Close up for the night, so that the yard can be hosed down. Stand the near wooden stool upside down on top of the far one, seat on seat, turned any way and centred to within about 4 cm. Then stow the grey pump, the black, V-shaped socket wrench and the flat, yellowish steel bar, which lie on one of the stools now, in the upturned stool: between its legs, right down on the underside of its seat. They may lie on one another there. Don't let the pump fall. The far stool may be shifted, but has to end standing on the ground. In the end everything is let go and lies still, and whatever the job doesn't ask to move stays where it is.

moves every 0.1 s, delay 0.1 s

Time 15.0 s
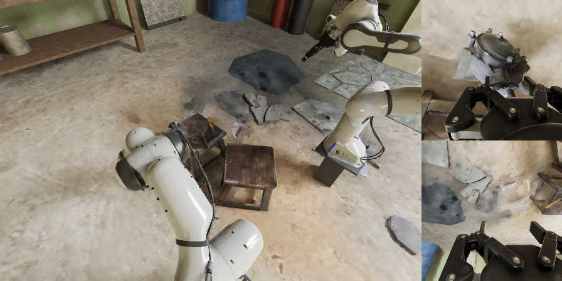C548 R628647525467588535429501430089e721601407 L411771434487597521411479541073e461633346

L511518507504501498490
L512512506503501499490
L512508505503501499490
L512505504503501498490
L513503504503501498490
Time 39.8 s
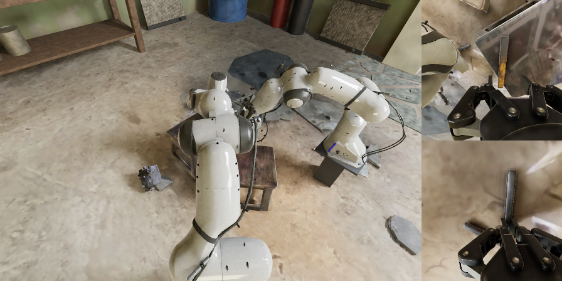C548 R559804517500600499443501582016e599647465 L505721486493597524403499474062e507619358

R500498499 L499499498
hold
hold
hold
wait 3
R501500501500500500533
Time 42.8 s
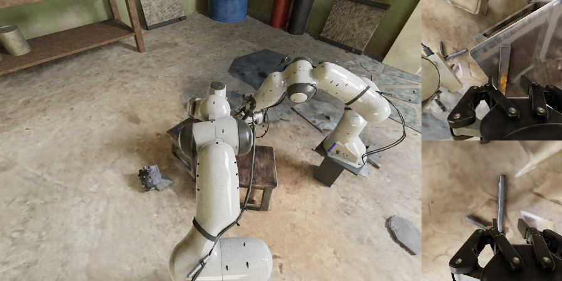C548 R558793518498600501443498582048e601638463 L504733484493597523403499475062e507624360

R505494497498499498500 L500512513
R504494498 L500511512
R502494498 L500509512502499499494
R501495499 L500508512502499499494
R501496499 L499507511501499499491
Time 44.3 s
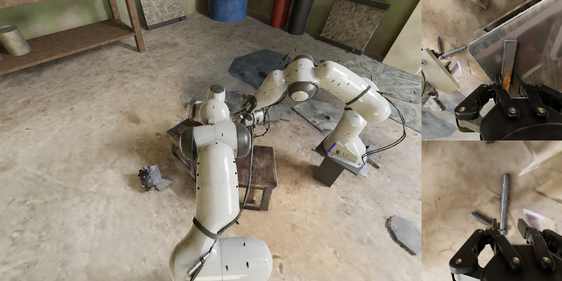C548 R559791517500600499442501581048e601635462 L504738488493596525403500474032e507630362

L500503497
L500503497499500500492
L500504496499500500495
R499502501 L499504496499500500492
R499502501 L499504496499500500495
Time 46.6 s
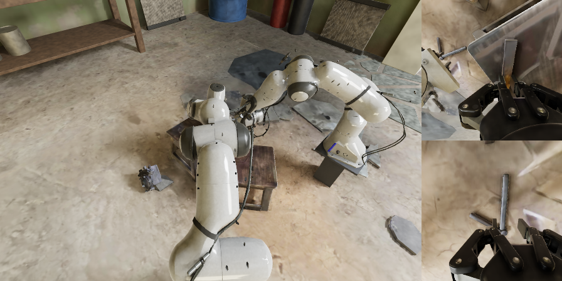C548 R559791517500600500442500582048e601636462 L504736487493597524403499474019e507629362

L503469499
L503469499
L503470498
L504472498
L504475498
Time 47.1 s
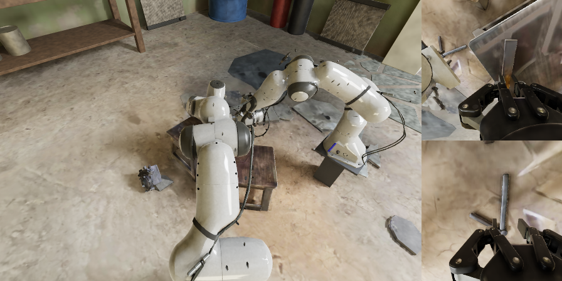C548 R559791517500600500442500582048e601636462 L503732488492597524404499474019e507627361

L504477498
L504479498
L504479498
L504479498
L504481497
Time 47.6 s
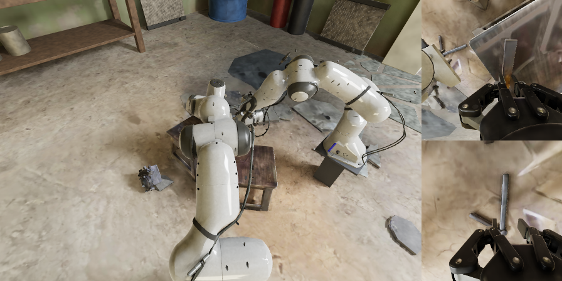C548 R559791517500600500442500582048e601636462 L503730488492597524404499474019e507626361

L503486496
L502493496
L501500497
L500503499
L500504501
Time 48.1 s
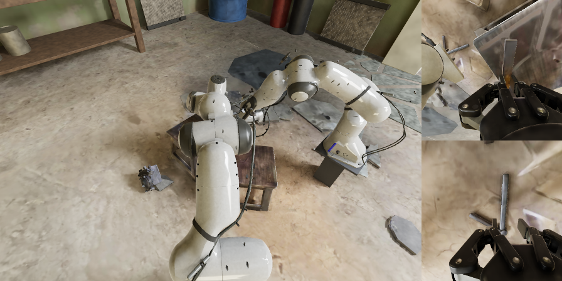C548 R559791517500600500442500582048e601636462 L504725487493597524403499474019e507622359

L500502503
L500501504
L500501504
L500501504
L500501504
L501501504
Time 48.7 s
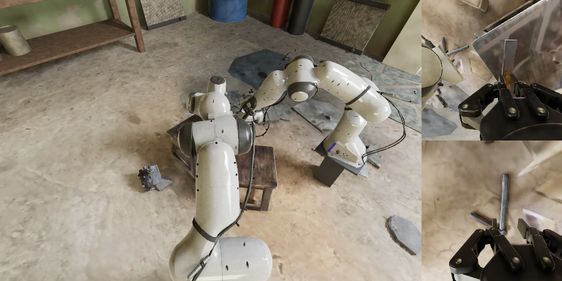C548 R559791517500600500442500582048e601636462 L504726486493597524403499474019e507622359

L501501504
L501501504
L500501503
L500502503
L500501503
L500501503
L500500502
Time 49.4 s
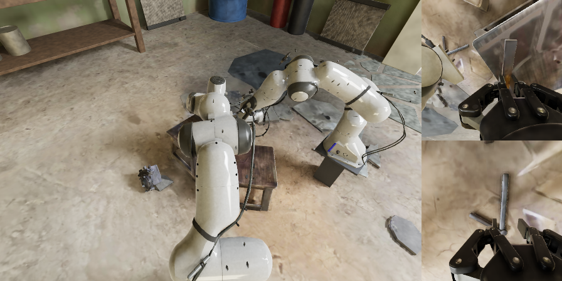C548 R559791517500600500442500582048e601636462 L504726487493597525403500474019e507622359

hold
hold
hold
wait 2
L495499492500501500490
L490497484499502500490
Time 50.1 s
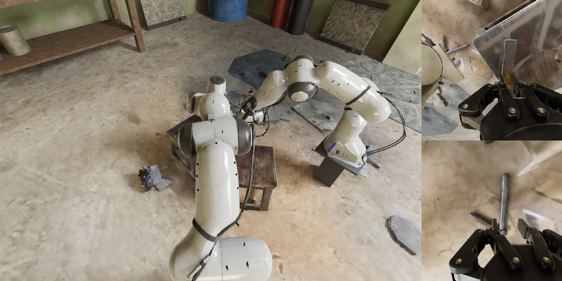C548 R559791517500600500442500582048e601636462 L504726487493597525403500474019e507623359

L482495472499504500490
L477491460499505500490
L479489457499504500490
L479485450499505500490
L481484445498505500490
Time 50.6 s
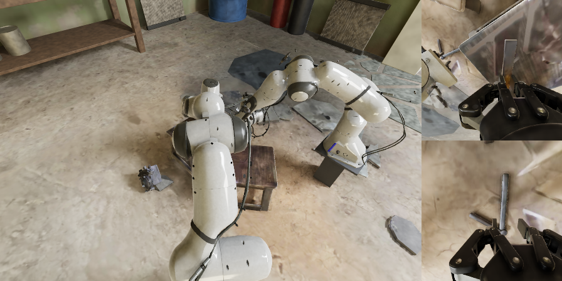C548 R559791517500600500442500582048e601636462 L498726484494596526402500478019e503619357

L480484441498506499490
L486486449498504499490
L484487448499505500490
L484487446499505500490
L481487442499506500490
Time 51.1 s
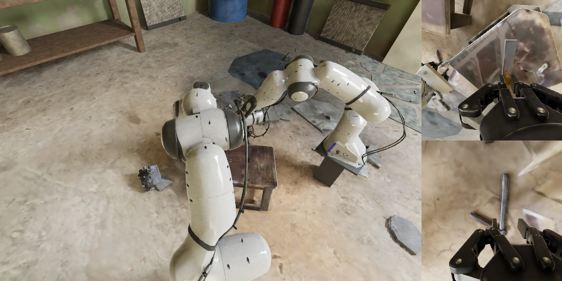C548 R559791517500600500442500582048e601636462 L489723472496597525401500484019e498608350

L486489450499504500490
L484488449499504500490
L484488448499505500490
L481488444499506500490
L485489452499504500490
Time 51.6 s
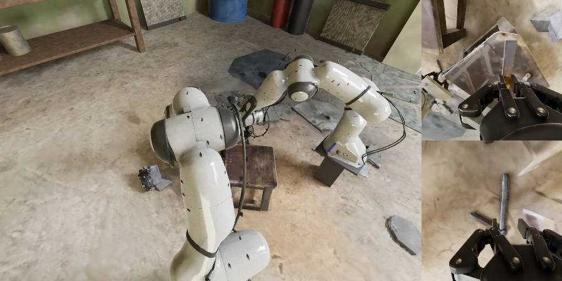C548 R559791517500600500442500582048e601636462 L481721458498597525400500491019e494599342

L484490450499504501490
L484490449499505501490
L482491445499506501490
L486492453499504500490
L485494451500504501490
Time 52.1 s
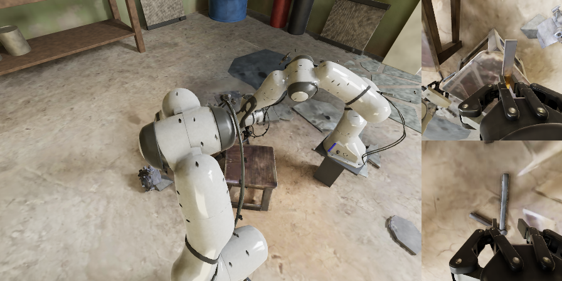C548 R559791517500600500442500582048e601636462 L472719445500597525400501498019e490593334

L484497449500505501490
L482499445500506501490
L487498453499504501490
L487503453499505501490
L488508453499505501490
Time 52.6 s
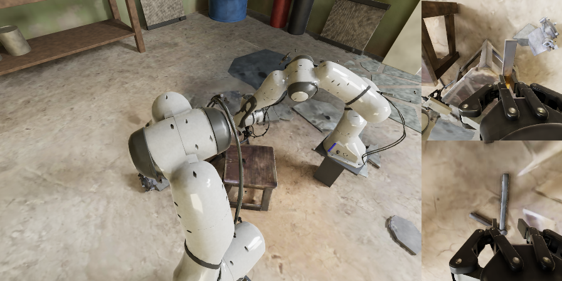C548 R559791517500600500442500582048e601636462 L464720433502597525400501504019e487589327

L486514450500506501490
L490511457500505501490
L492518460499505501490
L495523463499506501490
L495530463500506501490
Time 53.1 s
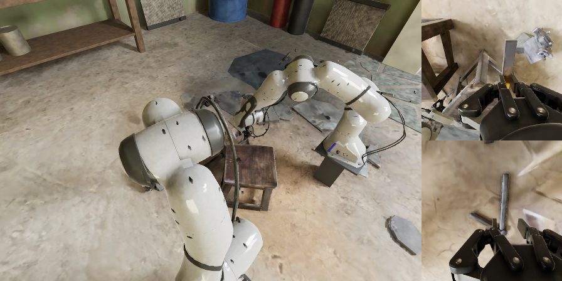C548 R559791517500600500442500582048e601636462 L458726422503597525401501511019e484589324

L497526470500505500490
L499532473500504500490
L500537476500505500490
L502543477500505500490
L503534481499504500490
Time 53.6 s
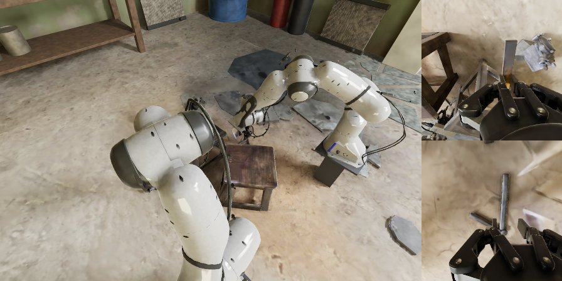C548 R559791517500600500442500582048e601636462 L455737414505597525402500517019e478592325

L503537482499505500490
L502539483499505501490
L501544483500506501490
L500536485499505501490
L500539487499505501490
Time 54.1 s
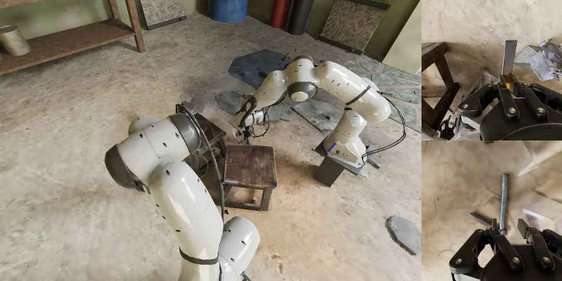C548 R559791517500600500442500582048e601636462 L456751409507597525403501522019e471600329

L500541489500505501490
L500545489500505501490
L501537491500504501490
L501540492499504501490
L502542493499505501490
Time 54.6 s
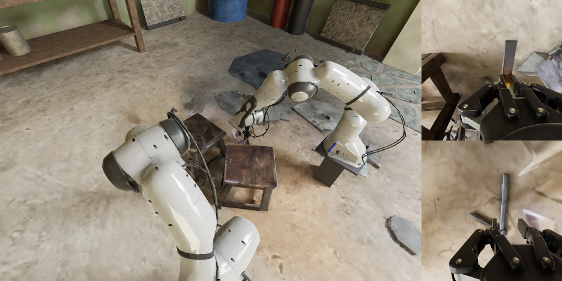C548 R559791517500600500442500582048e601636462 L456765406508596525404501527019e464610334

L502546493499505501490
L502537494500504501490
L503540494500504502490
L503542495500504502490
L503545495499505502490
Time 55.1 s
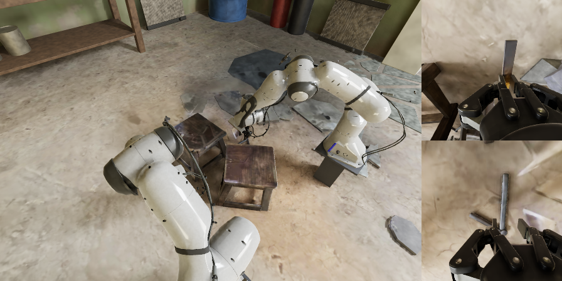C548 R559791517500600500442500582048e601636462 L456779404509596525405501530019e459622339

L504548496499504501490
L503549497499504501490
L502542497500503502490
L501536498500502502490
L502526498
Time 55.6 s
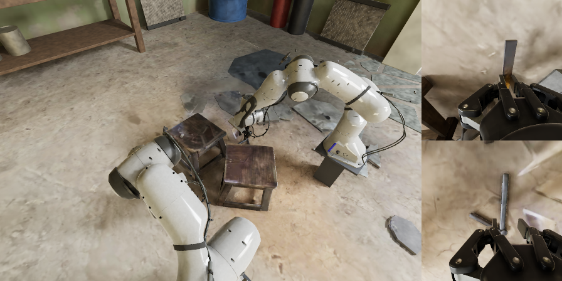C548 R559791517500600500442500582048e601636462 L457793404510596525405502532019e456635342

L502519498499502502490
L502512498499503502490
L502509497499503502490
L502506497499503502490
L502505496
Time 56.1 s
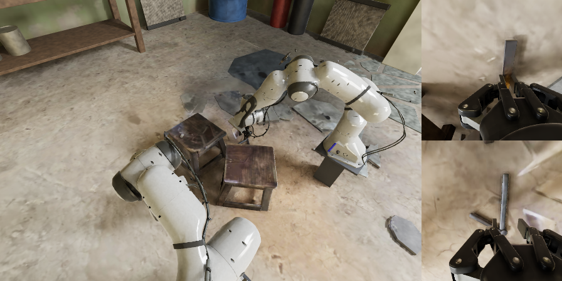C548 R559791517500600500442500582048e601636462 L456801404510596525405501532019e455642344

L503504495
L503504495
L503503494499502501540
L503502494499502501540
L503501494499502501540
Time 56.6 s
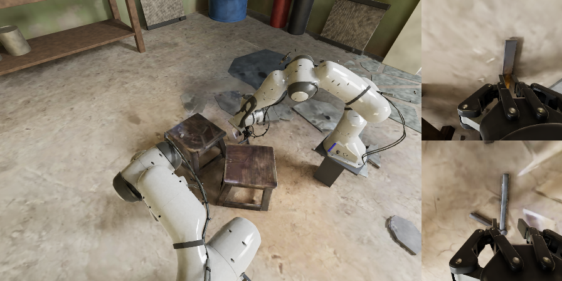C548 R559791517500600500442500582048e601636462 L456802405509596525405501532025e455644344

L503501494499502501532
L504502493499502501523
L504502493499501501514
L504501494
L504500496
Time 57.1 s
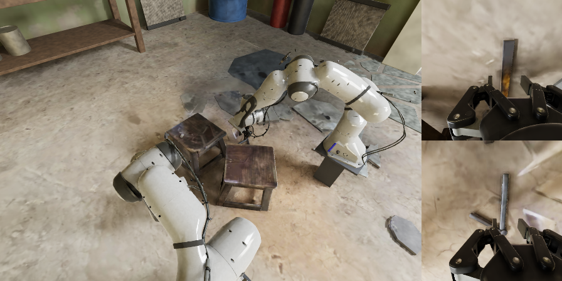C548 R559791517500600500442500582048e601636462 L456803404509596525406500534063e455644345

L503498497
L502497498
L500497499
L499497499
L499497499
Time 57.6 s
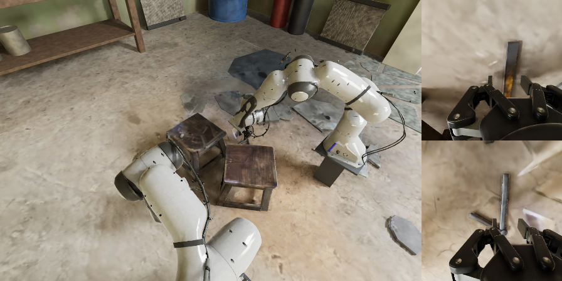C548 R559791517500600500442500582048e601636462 L457803403509596525406500534063e456644345

L499497499
L499488500
L500479500
L503467499499497497526
L506459497499495493526
L512462495498490487523
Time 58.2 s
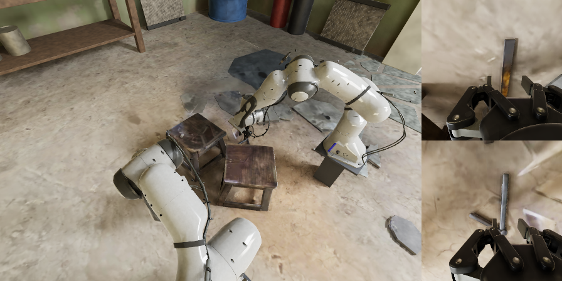C548 R559791517500600500442500582048e601636462 L457800404508596525405499533066e457641345

L515468493498487482513
L516476492497484479500
L516482493497483478500
L517486495496482477500
L518488498496482477500
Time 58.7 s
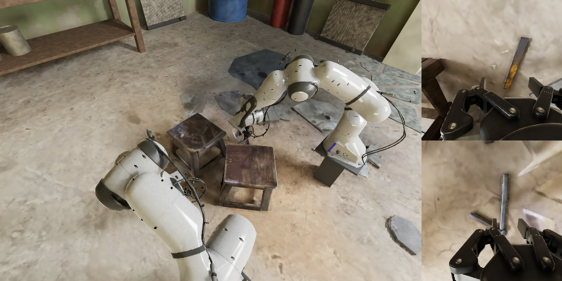C548 R559791517500600500442500582048e601636462 L461789401523594524403520515089e448633333

L519490501496482477500
L520492503496482477500
L520493505495482477500
L519493506495482476500
L517493508494482476500
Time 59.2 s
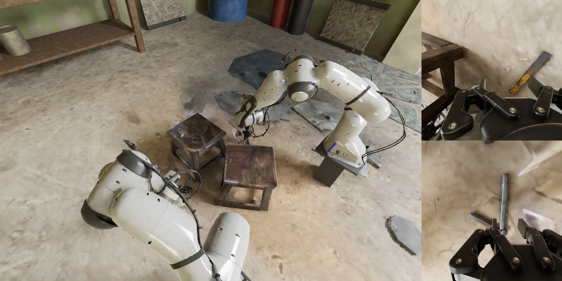C548 R559791517500600500442500582048e601636462 L467786398539589523409541494089e441633323

L515493510494482476500
R502500496498500502540 L513492511494482477500
R505498493496500504540 L513492513494482477500
R509496487492500509539 L513491513493483476500
R513493482489500512530 L513491514493483476500
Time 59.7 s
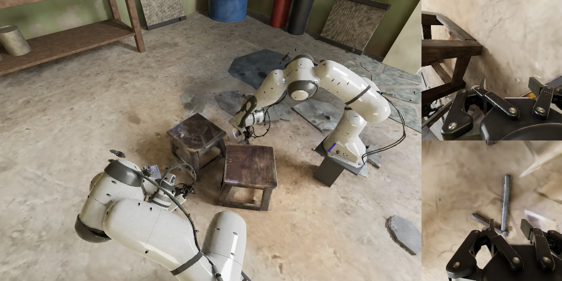C548 R560792515498600498442501581063e602634465 L474784394557579522428561468089e437637316

R517489477486499516521 L512490514492483476500
R520486475484499518512 L511489515492484476500
R522484473483499519500 L511489515492484476500
R523484473483499520500 L510488516491485476500
R523485471483499520500 L510488517491485476500
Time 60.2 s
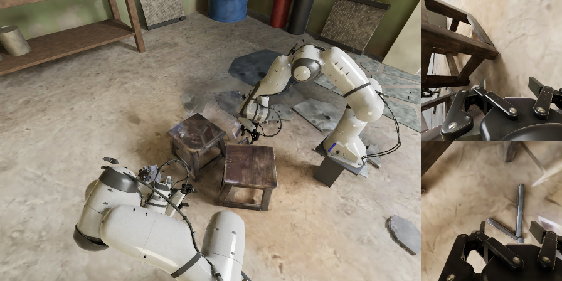C548 R566789507478596480440503580089e610627483 L481781392572566521452569446089e435641313

R522487467482499520500 L510488517490486476500
R522488466482499520500 L510489516490486477500
R521488466482499520500 L509490515489487477500
R521488467482500520500 L509491515489488477500
R521488468482501520500 L508491515489488477500
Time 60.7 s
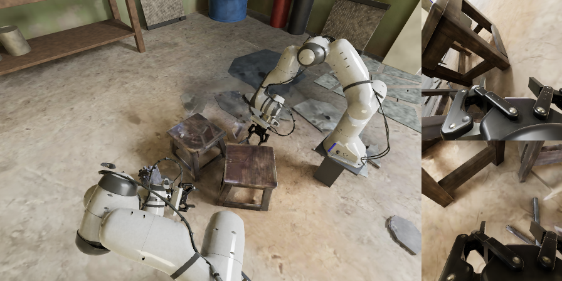C548 R574785495457580459436505577089e623623500 L487778391584550521479566428089e433646312

R521489469482501520500 L508492516488489477500
R521491469483502520500 L509493517488490477500
R521494469482501520500 L509493517488491477500
R523497467482501519500 L510494518487491477500
R523499469482500518500 L509496519488492479500
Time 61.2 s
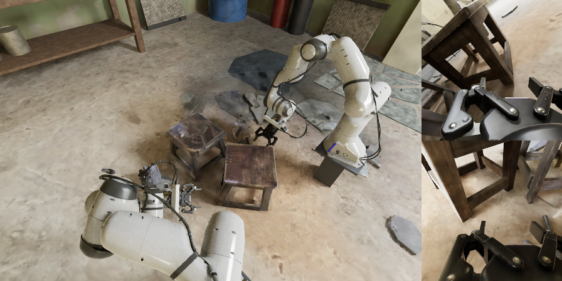C548 R581778484438555444434503575089e633625511 L493775390593531521502551414089e433653312

R522502472484500516500 L508497520490493481500
R519504477486500513500 L505497520492494484500
R514506485490500508500 L501497520496495488500
R511507488491499506500 L499497519498496490500
R510507490492499505500 L497497519499496491500
